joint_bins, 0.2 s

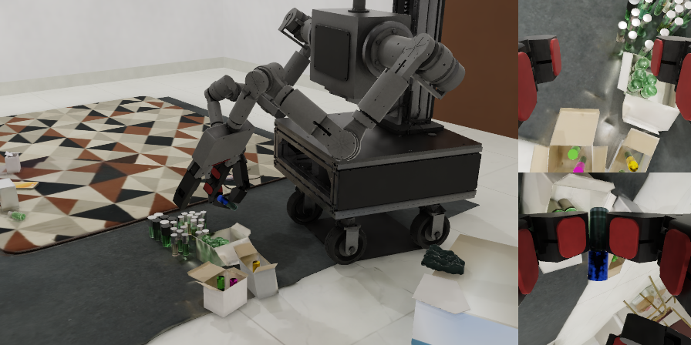R joints 124 -82 54 79 62 -73 -2, 415 -41 173, 6 73 -68, -58 58 57, 2. L joints -126 -96 130 -93 -26 92 8, 568 71 272, 29 -45 -85, -87 -49 -3, 106. Camera 941 1679 947, -32 -88 -34, -94 34 0

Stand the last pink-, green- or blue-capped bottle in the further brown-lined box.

130 127 128 122 133 131 108 0 125 124 126 130 128 137 111 254
